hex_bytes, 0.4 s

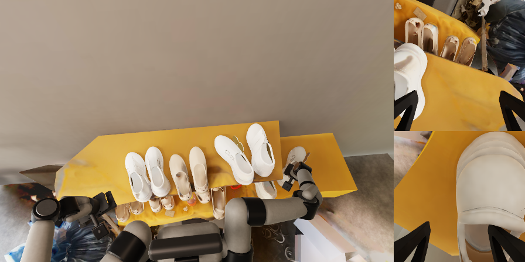R 548 1200 335, 38 92 8, -74 24 63, 62. L -384 844 101, 1 100 0, -84 1 -55, 89. Camera 1313, -2 88 47, 100 2 0

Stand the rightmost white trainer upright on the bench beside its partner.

7F17C99278008008004C380080080080080080002A
